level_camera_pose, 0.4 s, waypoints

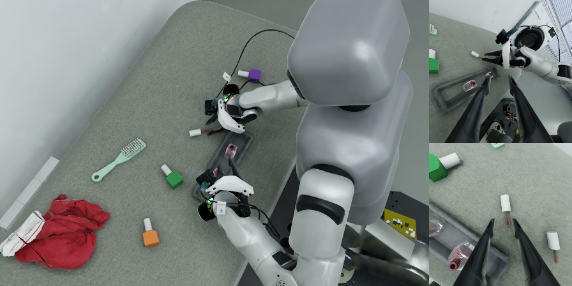R -16 1086 680, -68 73 0, -12 -12 99, 26. L 21 968 509, -11 23 97, 75 -62 23, 26. Camera 1131, 0 86 50, 100 0 0
R496771420432573500488488599026 L505742377489523597575438523026

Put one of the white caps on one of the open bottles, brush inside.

R495772421432574500487487598026 L505741377491518598574436519026
